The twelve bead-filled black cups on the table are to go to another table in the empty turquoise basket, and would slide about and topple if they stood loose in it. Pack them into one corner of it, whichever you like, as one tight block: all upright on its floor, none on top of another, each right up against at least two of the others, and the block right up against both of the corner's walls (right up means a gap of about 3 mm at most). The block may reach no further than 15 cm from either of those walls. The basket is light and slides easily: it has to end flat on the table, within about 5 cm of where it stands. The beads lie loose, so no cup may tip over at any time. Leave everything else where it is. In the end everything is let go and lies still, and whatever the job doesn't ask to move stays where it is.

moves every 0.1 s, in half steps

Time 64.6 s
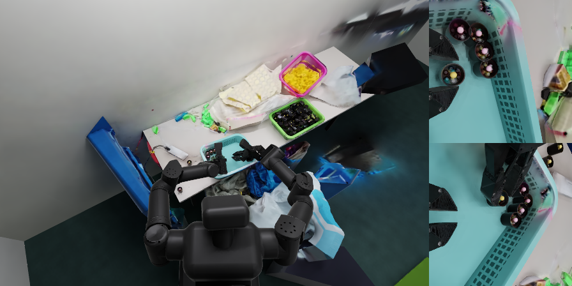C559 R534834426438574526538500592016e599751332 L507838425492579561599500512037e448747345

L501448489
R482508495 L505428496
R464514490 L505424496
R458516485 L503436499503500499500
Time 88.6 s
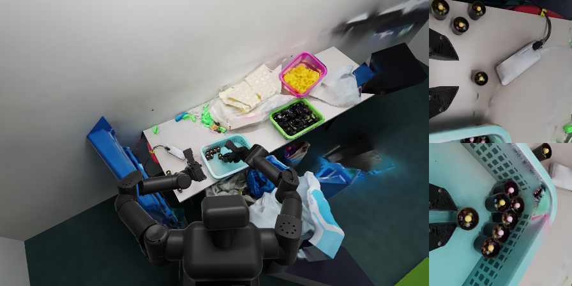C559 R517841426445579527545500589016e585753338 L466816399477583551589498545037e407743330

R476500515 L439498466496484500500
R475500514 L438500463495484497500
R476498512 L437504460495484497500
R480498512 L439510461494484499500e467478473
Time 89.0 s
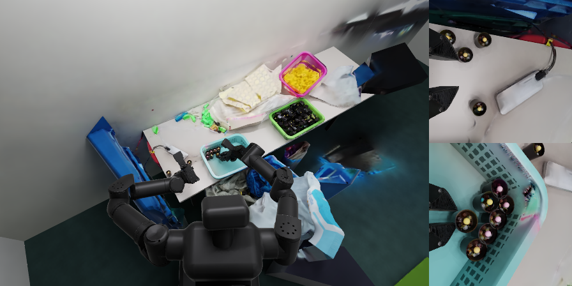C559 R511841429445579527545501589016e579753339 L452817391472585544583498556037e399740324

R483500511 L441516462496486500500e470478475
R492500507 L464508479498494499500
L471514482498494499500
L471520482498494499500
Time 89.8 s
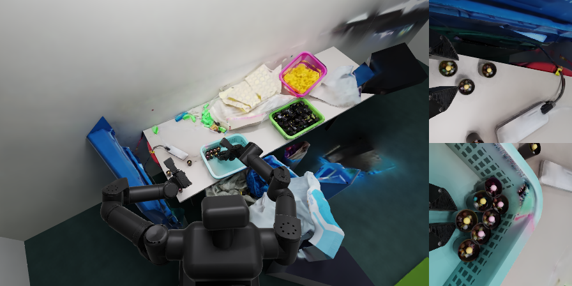C559 R510841430445579527545500589016e576752340 L441824384469586540578499562037e394737319

L494520495
L495518497498498499500
L495516497
L496512498
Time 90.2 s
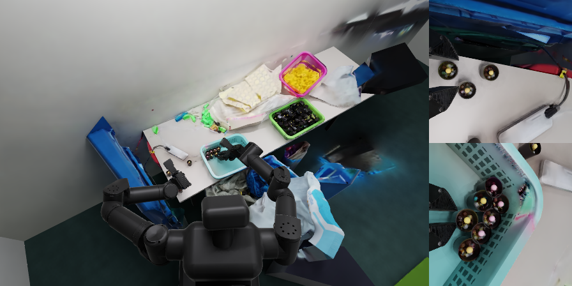C559 R510841430445579528545500589016e576752340 L440827384469587539578499563037e394737319

L497512496
L497514496e505494512
L497512496e505490512
hold
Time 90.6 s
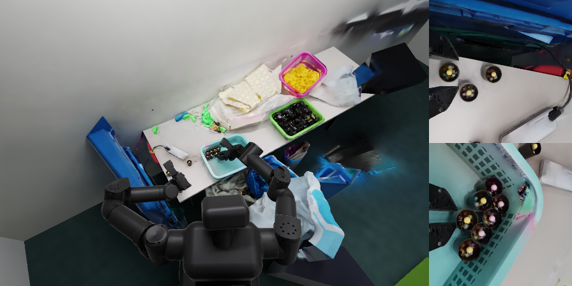C559 R510841430445579528545500589016e576752340 L439829383469587539578499563037e395737320

hold
hold
hold
R496500498 L500516500
R495500497 L500532500
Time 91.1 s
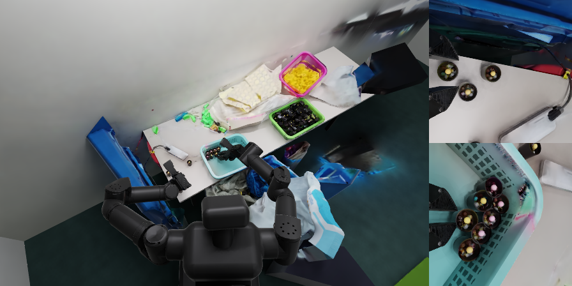C559 R510841430445579528545500589016e576752340 L439831384469587539578499563037e395737321

R492500498 L498540495
R490500497 L497538496
R490500497 L499534497
R492500498 L499530497
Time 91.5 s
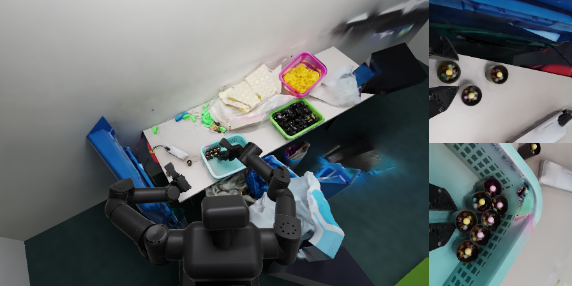C559 R509841430445579528545500589016e575753340 L439838383469587539578499563037e397740322

R489500499 L499522497
R489500499 L499518497e510502512
R494500499 L501510498500498500482e510498512
R496500500 L500502500499500502482
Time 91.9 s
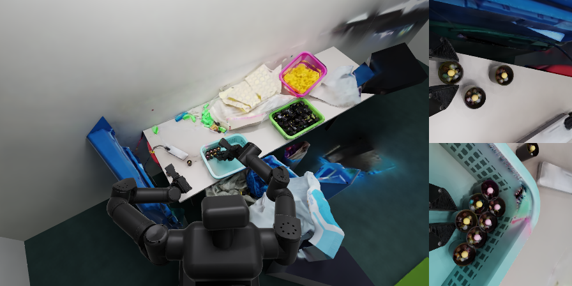C559 R508841430445579527545500589016e575753340 L439841383469587539577499564030e399741323

R496500500 L499500502499500502486
L498502499500500500493
L499500497500500500493
L499500497500500500493
R516488495 L499472497
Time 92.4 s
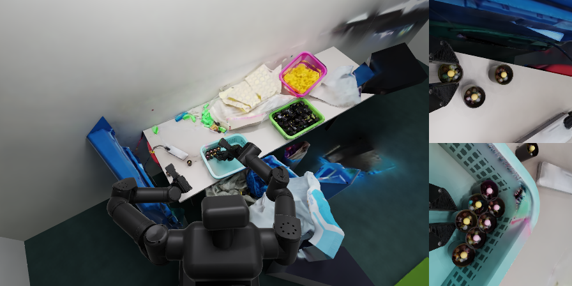C559 R508841429445579527545500589016e575752340 L439840383469587538577500564026e399740323

R534478491500498500500 L498446499
R548482494502492501500 L505428507
R547488496502486501500 L511424513
R543496495501488498500 L514432512e494462508
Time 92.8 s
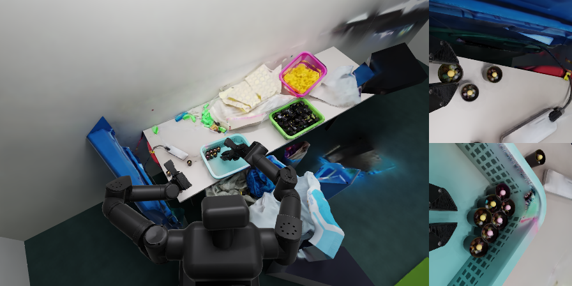C559 R515838428443578525540500592016e583751339 L440829383468587538577500564026e396735322

R549498496501486498500 L525436517503504499490e502462517
R554500497500482500500 L534438522502506501490
R547504500498488499500 L531456518502506501504
R547504500501490498500 L538464522501506498500
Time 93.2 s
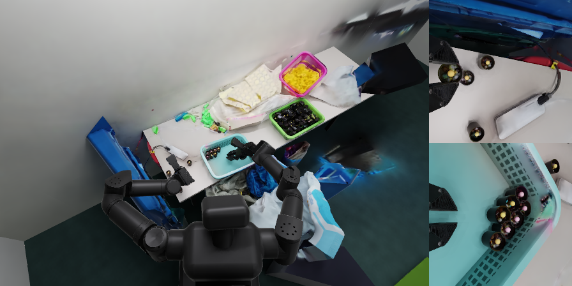C559 R525838427441578518529500596016e586750339 L445818386469587539579500561026e398729327

R554500497501488498500 L550468526501508498490
R544504498 L561468539503510499490e540472548
R520502501 L562480537500508500504e549472553
L563486540502510501500
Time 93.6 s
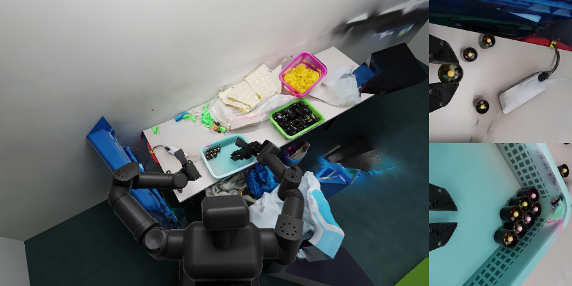C559 R531838427441579516526500597016e587749339 L457813392472587541583500556026e405725334

L563494540502510501490
L564496538503510499490
L566496537503510499504e555484538
L566500534500510500500e557480537
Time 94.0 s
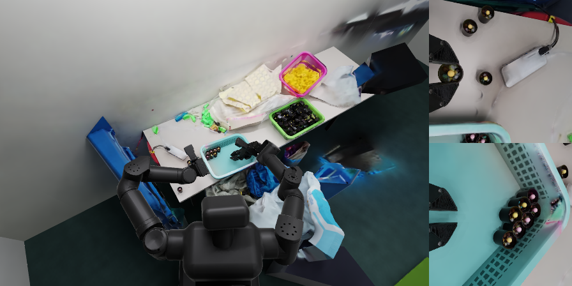C559 R531838427441579516525500597016e587749339 L470813399475587543586500551026e415724342

L563494540502512501490
L561496539500510500490
L565496536500510500504
L566496537503510499500
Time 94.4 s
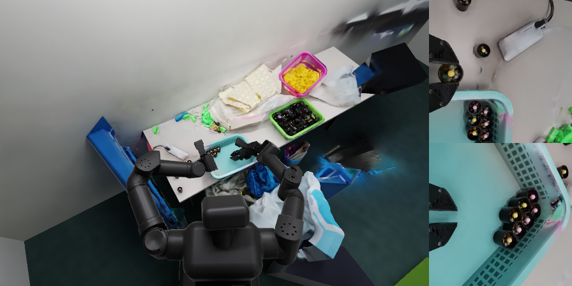C559 R531838427441579516525500597016e587749339 L482813406478587545590500544026e426723347

L566500534501510498490e559490522
L566504534500510500490e562492519
L563502540502510501504
L561516534500508500500
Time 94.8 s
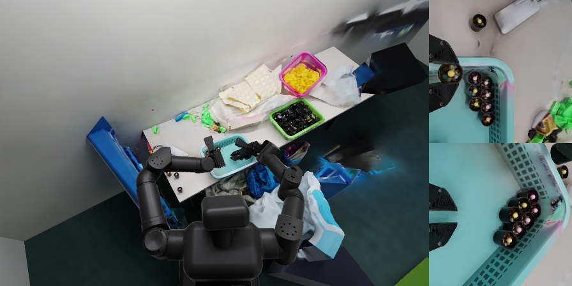C559 R531838427441579516525500597016e587749339 L495814413481586547593500537026e437723350

L558524531500506500490
L536518517
L525524513501502498504
L525532513501504498500
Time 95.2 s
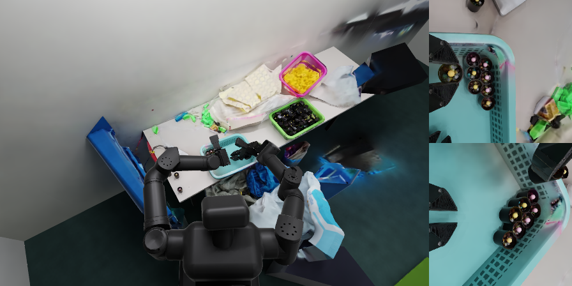C559 R531838427441579516525500597016e587749339 L503818418483586547594499535026e445726351

L527536509500504500490
L515520506e513530496
L507518504499502502504e504532493
L504524500
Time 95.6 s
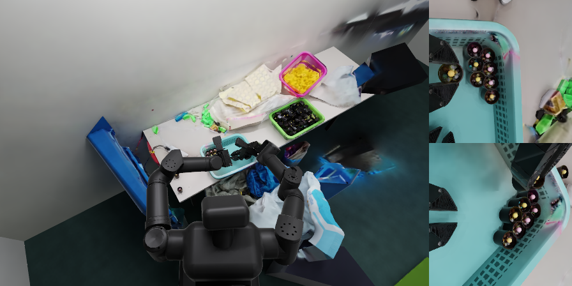C559 R531838427441579516525500597016e587749339 L505823419483586548594500533026e449731351

L504524500498498499490
L507518499
L506514501501500498504
L504514500
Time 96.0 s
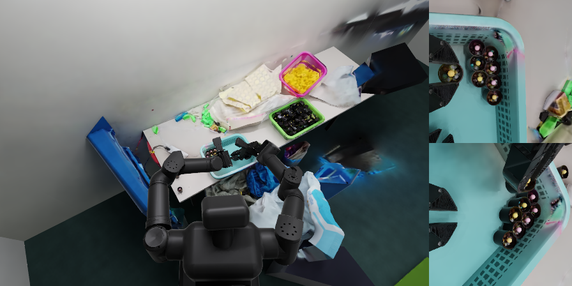C559 R531838427441579516525500597016e587749339 L506826419483587547594499534026e450734350

L504514500500502500490e501524494
L504514500e499526493
L503514499498500499504
L500506500
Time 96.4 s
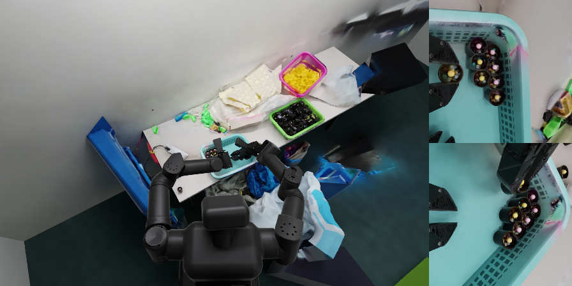C559 R531838427441579516525500597016e587749339 L506829419483587547594500533026e450737349

L502500501500500500490
L504498500
L504498500501500498504
hold
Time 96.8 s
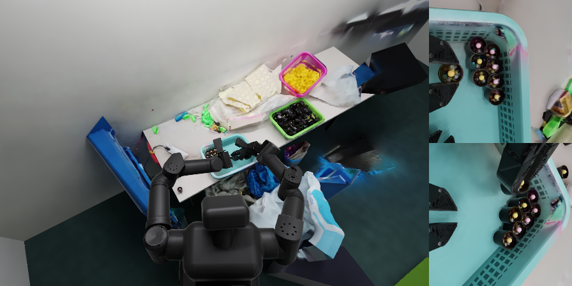C559 R531838427441579516525500597016e587749339 L507829419484587547594500533026e450737349

L501500498500500500490
hold
L499500502500500500504
L499520502
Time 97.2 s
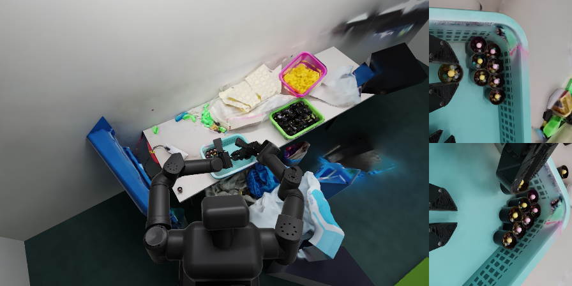C559 R531838427441579516525500597016e587749339 L507829419484587547594500533026e450737349

L500540500500500500490
L500546496
L500540496499500502504
L499528497
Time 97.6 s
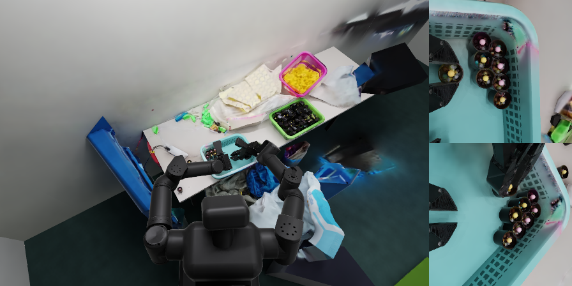C559 R531838427441579516525500597016e587749339 L506837419483587547594500534026e453742347

L502524496500500500490e504528488
L501514498500500500514e498524490
L500510496498500499513
L498498499500500500510
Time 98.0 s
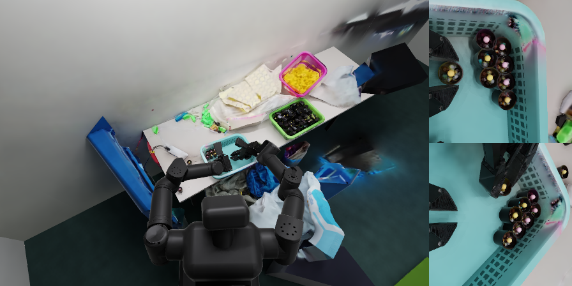C559 R531838427441579516525500597016e587749339 L507839419484586547594500533036e453745346

L499494497
L501470494
L504446493
R485502490 L504428497e467478507
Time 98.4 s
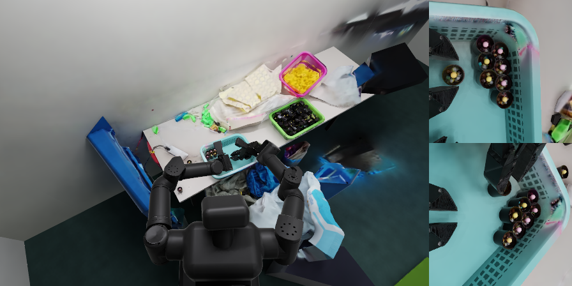C559 R531838427441579516525499597016e587750339 L507832418483586547594500533037e450742347

R471504478 L504424497503502499500e467476507
R467506473 L503438499
R462510469 L484448501504504500500
R453510464 L461454502508506502500
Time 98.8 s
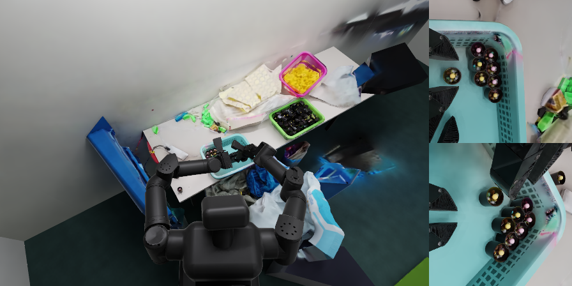C559 R524839422441579517526499597016e590750338 L505821417484585550595499531037e443738348

R446512465 L442464503510506503500
R450512474 L437478499510508503500
R457512487 L431488498510508503500
R458510494 L431492498510508503500
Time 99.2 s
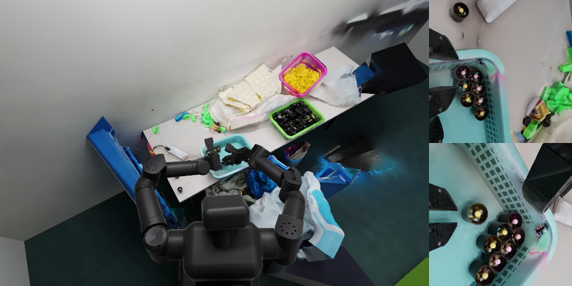C559 R515840419441579516525499597016e588752337 L492816418486581557597499526037e429735346

R466508500 L431496498512508504500
R474506502 L431500498512510504500
R473504504 L430504495510510503500
R469502504 L430506495510508503500
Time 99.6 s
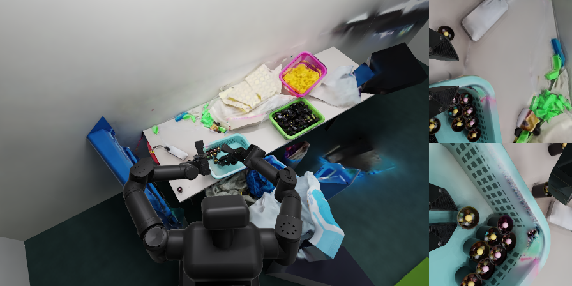C559 R510841419441579516525500597016e584752338 L480816418488576564598499520037e418733341

R464500504 L432512496510508503500
R466500505 L432518496510506503500
R479500505 L457512496
R485500503 L468522492501502503500e485496490
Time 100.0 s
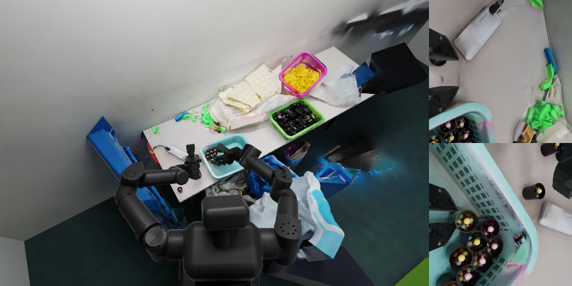C559 R503841419441579516525500597016e578753340 L468818417490571569599499516037e409733336

R489500503 L472524497504506502500e487500491
R485500503 L461526497
R491500504 L474516498
R496500503 L488518498
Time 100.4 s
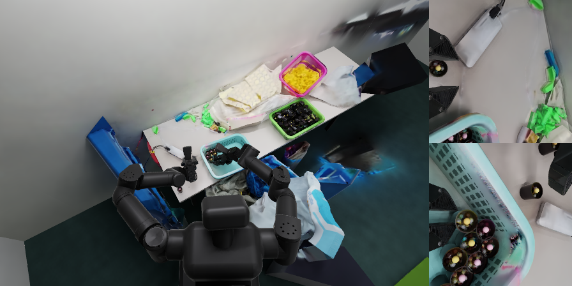C559 R501841420441579516525500597016e577753340 L463822417490570571599500514037e407733334

L493520501502502501500
L492524498
L495520497
L496516498
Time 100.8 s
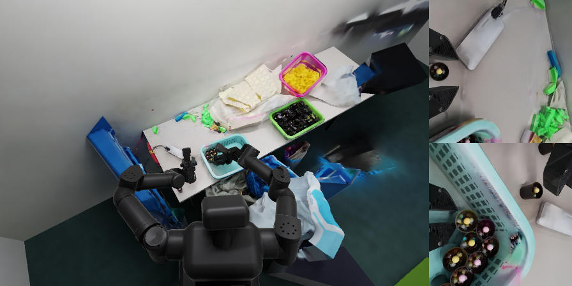C559 R501841420441579516525500597016e576753340 L461825417491570571599500513037e407735334

L498514499
L499516497
L499516497
L498512499
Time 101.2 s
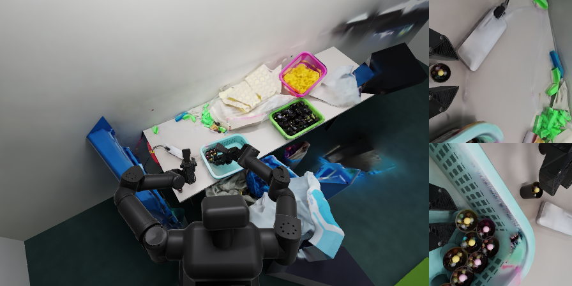C559 R501841420441579516525500597016e576753340 L461828417491570571599500513037e407736334

L498506499
hold
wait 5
R496500498 L503518499
R494500495 L503534499
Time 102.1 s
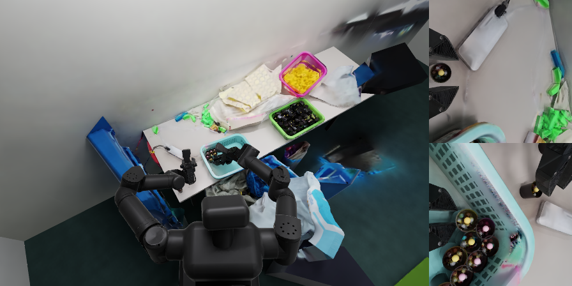C559 R501841420441579516525499597016e576753340 L461830417491569571599500513037e408737334

R492500494 L499542497
R492500494 L496538498
R496502495 L498532499
R492500494 L499528497
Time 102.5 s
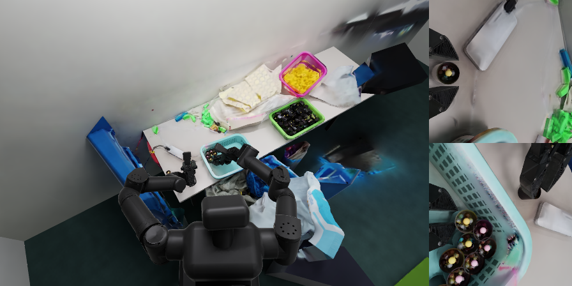C559 R500841420441579516525499597016e576753340 L461837417491570571599500513037e411741334

R492500494 L500522500
R492500494 L500518500
R494502495 L500510500501500498482
R494502495 L498504499501500498482
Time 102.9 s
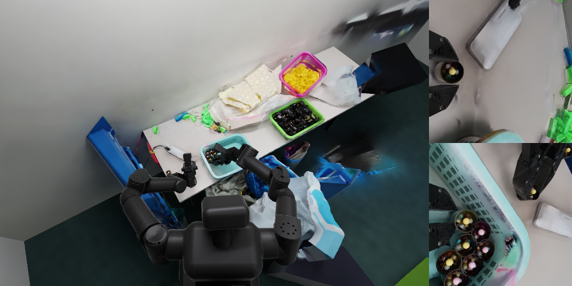C559 R499841419441579516525499597016e576753340 L461840417492569571599499513030e412743334

R494502495 L496502500500500500486
R494502495 L496500500499500502493
R495502493 L496500500499498502493
R497502494 L496500500500498500493
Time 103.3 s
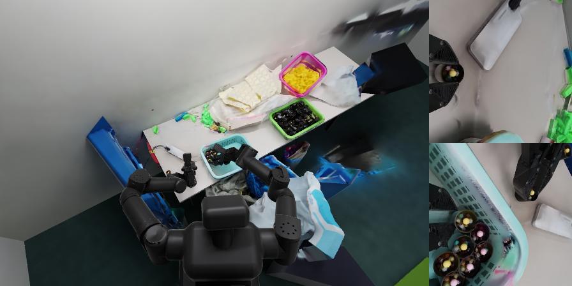C559 R498841419441579516525499597016e576753340 L461840417491569571599500513026e411742334

R498502495 L500474500
R500502496 L500448500
R515494497 L506426505
R530482495 L511420508502502501490
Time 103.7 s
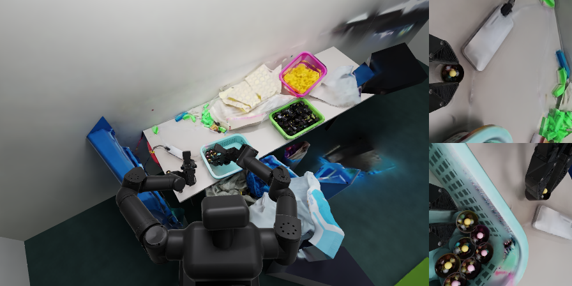C559 R500840418441579516525500597016e578752340 L461831417491570571599500513026e408738334

R535480498 L514430507
R541478503501502503500 L524434510503504499490
R552480505501504503500 L536436512501508498504
R545488505 L530450511501506498500
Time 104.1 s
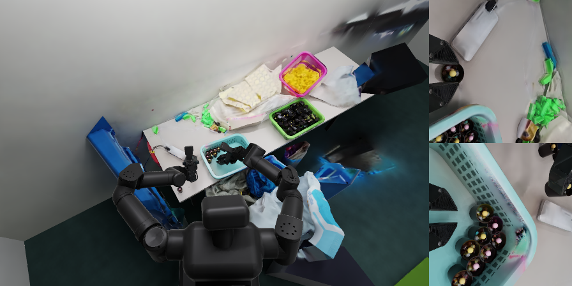C559 R508836419440578517527499596016e586751338 L466820417494570571600500509026e407732335

R544492503498506499500 L536460514502506501490
R550490504498510499500 L550466513500510500490
R570488509500512500500 L569468518501514498504
R569488507500512500500 L569476520503514499500
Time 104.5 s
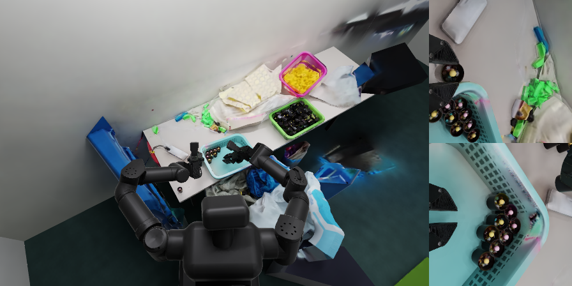C559 R520834420442579521534500594016e594749336 L477813420499570572600500501026e411729338

R569490507500514500500 L571486519502514501490
R564490507500512500500 L571492519500514500490
R567490506500512500500 L571492519500514500504
R567490506500512500500 L569494518500514500500
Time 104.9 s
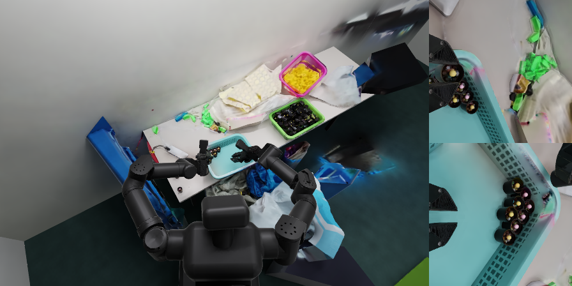C559 R533832422444579526542500591016e602748332 L491813423507570571600500491026e419728343

R569490507500508500500 L571494519501514498490
R569490507500506500500 L570496521503514499490
R541494503 L569500518502514501504
R515498501 L570504517500514500500
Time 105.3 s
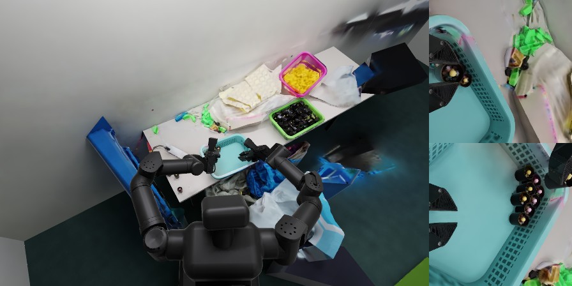C559 R544830423445579529546499589016e607746330 L505813427514569571598500480026e428729347

R496500498 L566514516500512500490
L563522517500510500490
L538516509500506500504
L524524506500504500500e523526499
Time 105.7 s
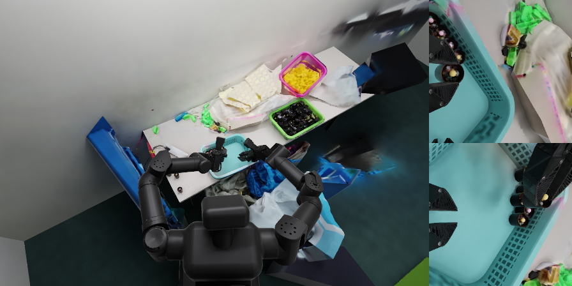C559 R544830423445579529545499589016e607746330 L515816430519569570597500474026e437731349

L523532508500504500490e524532497
L530536502
L520518501500502500504
L508516502
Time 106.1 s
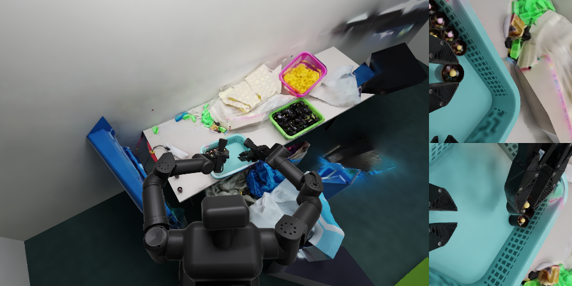C559 R544830423445579528545499589016e607746330 L519822430520569569596499472026e441736349

L504518502500502500490
L504522500
L504518500500500500504
L504514500
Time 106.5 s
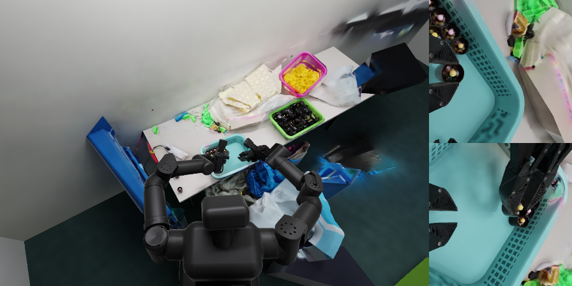C559 R544830423445579528545499589016e607746330 L519826431521569569596499472026e443738348

L504512500502500501490
L504512500e504522493
L504514500500500500504e504522493
L503512499
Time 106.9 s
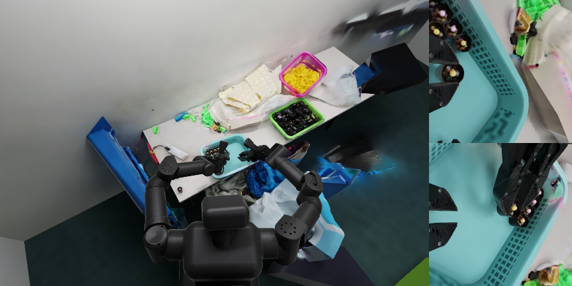C559 R544830423445579528545499589016e607746330 L520828431521569569596500472026e444741347

L501502503500500500490
L506498501
L504496500500500500504
L504496500
